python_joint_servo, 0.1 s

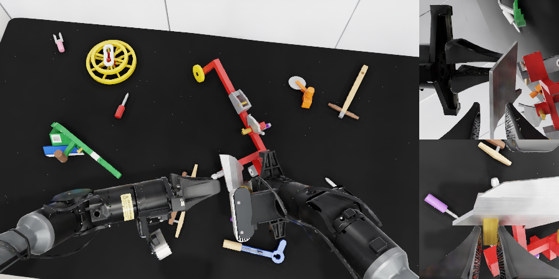R joints 36 86 -55 10 32 -79, 284 -66 110, 34 41 -84, 86 22 45, 12. L joints -27 92 -34 57 -56 90, 268 7 144, 32 -93 -20, 39 32 -86, 20. Camera 103 -8 800, 36 3 -93, 9 -100 0
right.servo_j([0.623, 1.500, -0.957, 0.176, 0.553, -1.383])
right.gripper.move(0.012)
left.servo_j([-0.473, 1.601, -0.594, 0.992, -0.970, 1.567])
left.gripper.move(0.020)

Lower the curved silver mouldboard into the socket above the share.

right.gripper.move(0.000)
left.servo_j([-0.524, 1.631, -0.623, 0.922, -0.939, 1.586])
left.gripper.move(0.019)
